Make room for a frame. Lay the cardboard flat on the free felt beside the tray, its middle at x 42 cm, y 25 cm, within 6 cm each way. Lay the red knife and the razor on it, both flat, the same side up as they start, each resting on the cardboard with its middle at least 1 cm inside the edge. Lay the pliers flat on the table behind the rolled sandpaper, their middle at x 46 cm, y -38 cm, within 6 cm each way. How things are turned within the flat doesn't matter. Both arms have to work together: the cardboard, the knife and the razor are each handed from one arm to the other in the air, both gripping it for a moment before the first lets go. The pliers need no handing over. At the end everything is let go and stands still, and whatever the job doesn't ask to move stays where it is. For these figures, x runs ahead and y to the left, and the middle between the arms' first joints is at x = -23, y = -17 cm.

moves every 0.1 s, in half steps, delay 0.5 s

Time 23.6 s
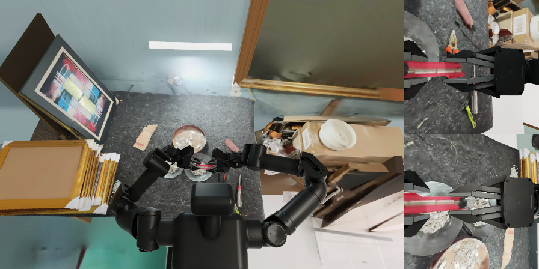C559 R514797376429570509511499599032e623725334 L502796378577564494491501400024e412781316

R555504450497528503477 L397508571498454501490
R560528421493536498484 L388510582500446500490
R559540412490544497500 L391510583500444500490
R558546402487544494500 L392510585497442499490
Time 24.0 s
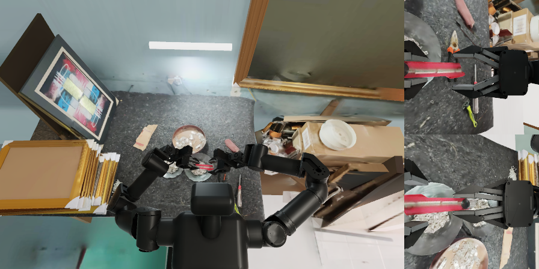C559 R517794376428569508511500599054e626725330 L496796379577564494491501400024e410781314

R558548402489544491500 L394508587499442498490
R558546402487544487500 L394506587499442498490
R557548400482544485500 L396506586499444498490
R555546401482542483500 L398512585502446499490
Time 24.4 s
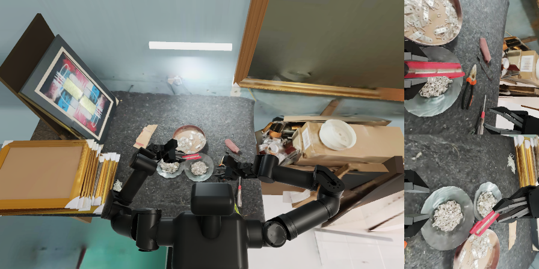C559 R529797364432569526537501593032e636727315 L475797396573564522528501404024e407781309

R555546401479542482500 L400516585502450499490
R551544402477542482500 L402530580501456497490
R550544405475542483500 L404536579501460497490
R537536422479532488500 L407550576499464498490
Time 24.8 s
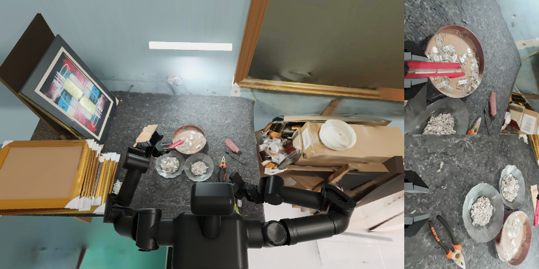C559 R541806346451577541567502575031e642732298 L452800414557565550565500424024e410783309

R526528439482522491500 L409554575501470497490
R514514466490510495500 L429544558501478497490
R503506484 L445534544499482498490
R499502496 L475514525501490497490
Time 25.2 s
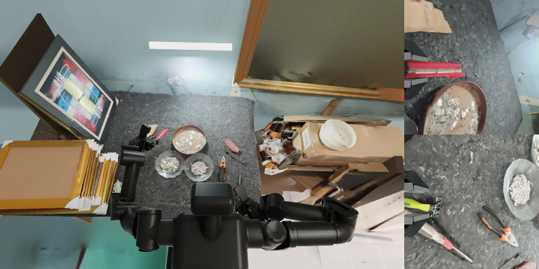C559 R553815329476587543587499549031e644734290 L430806430537564567587501451024e415784315

R499500496 L495500510
L504496505
L503496503
L503496503
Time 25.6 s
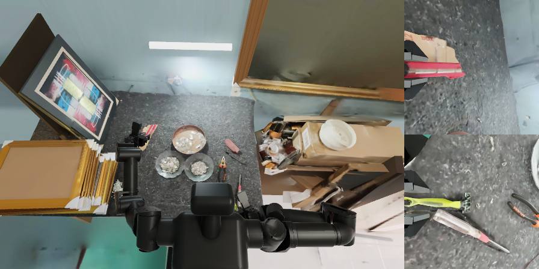C559 R557818322484591538591499541031e644735287 L414816442525564572594501467024e419783321

L503498503
L503498503
hold
hold
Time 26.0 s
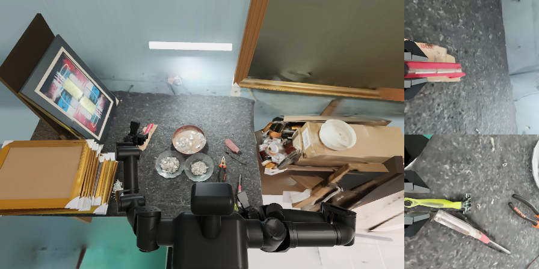C559 R556818322484591538591500541031e644735287 L413817443524564573595500469024e420783323

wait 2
R500524500 L500520500
R498546501500502500500 L501540502500502500490
R501546496 L501542497
R500534494 L501532496
R499518498 L499514498
R499508498 L499508498
